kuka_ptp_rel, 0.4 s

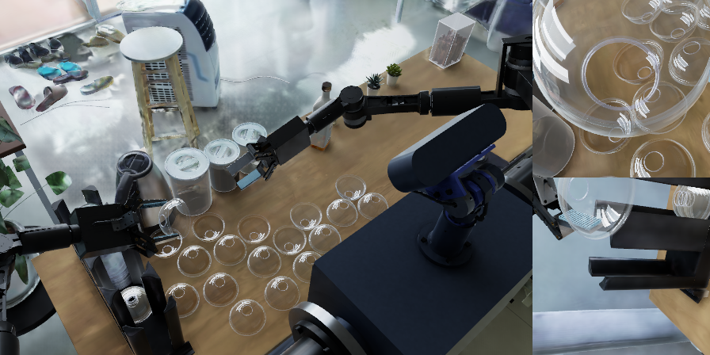R joints -17 45 -84 155 41 -9, 490 4 308, 12 94 -33, 15 -34 -93, 83. L joints 10 39 -63 29 -77 -61, 501 179 285, -4 -88 -46, -89 24 -38, 75. Camera -120 393 1114, 53 -42 -74, -62 -79 0

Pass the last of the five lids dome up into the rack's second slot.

R: PTP_REL {A1 0.09, A2 -2.26, A3 0.03, A4 0.99, A5 2.15, A6 -1.24}
R: GRIP(84.4)
L: PTP_REL {A1 -6.61, A2 0.28, A3 -0.65, A4 10.38, A5 -3.06, A6 2.75}
L: GRIP(75.4)
